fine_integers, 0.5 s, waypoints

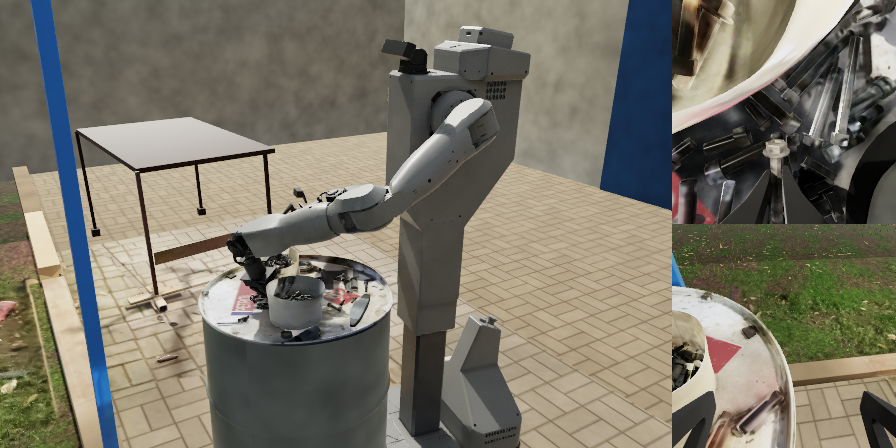R 451 -250 142, 94 0 -33, 0 -100 2, 89. L 586 43 25, -39 -7 -92, -57 80 18, 7. Camera 979 1692 875, -33 -88 -34, -94 35 0
45106,-25041,14221,25545,205,18078,8897,58637,4326,2531,8710,-25960,-880,712

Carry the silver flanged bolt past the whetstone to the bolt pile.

45106,-25041,14221,25545,205,18078,8897,58593,4405,3328,8710,-25960,-880,2002
